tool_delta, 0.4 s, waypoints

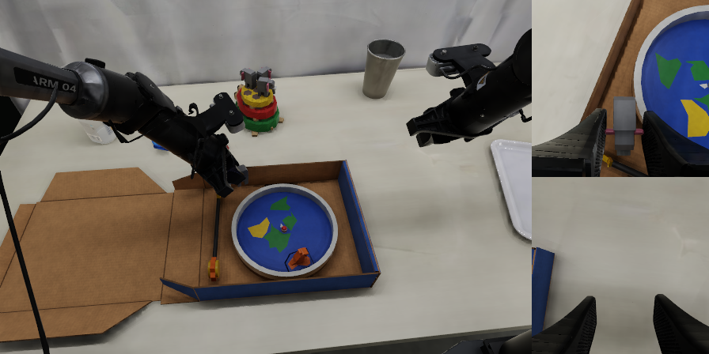R 271 383 392, -9 91 40, 98 0 21, 41. L -64 456 380, 48 86 20, 39 -1 -92, 26. Camera 548, -1 78 63, 100 2 0

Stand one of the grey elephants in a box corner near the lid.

R500500500500500500501 L496501509500501500474
